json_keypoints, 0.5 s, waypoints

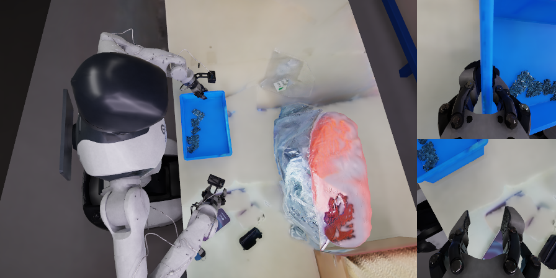R 308 -177 135, 31 60 -74, 89 -46 0, 60. L 302 345 25, 48 -26 -84, -1 -96 29, 7. Camera 253 -323 1368, 3 30 -95, 99 -10 0
{"right": {"points": [270.6, -248.7, 224.1, 272.8, -158.8, 135.3, 343.3, -195.8, 135.3]}, "left": {"points": [244.2, 376.6, 125.3, 302.1, 332.3, 29.0, 302.4, 358.6, 21.0]}}

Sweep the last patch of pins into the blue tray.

{"right": {"points": [270.9, -248.9, 224.2, 272.8, -158.8, 135.4, 343.9, -196.1, 135.4]}, "left": {"points": [244.7, 377.6, 123.9, 302.6, 322.2, 30.9, 302.7, 372.1, 15.8]}}
